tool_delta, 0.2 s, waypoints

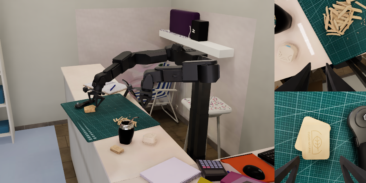R -286 733 1775, -25 95 -19, -61 0 79, 76. L 37 618 1475, -14 99 1, 3 0 100, 28. Camera 772, 0 34 94, 100 0 0

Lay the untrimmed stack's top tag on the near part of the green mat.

R499497509499499499501 L500500500500500500501
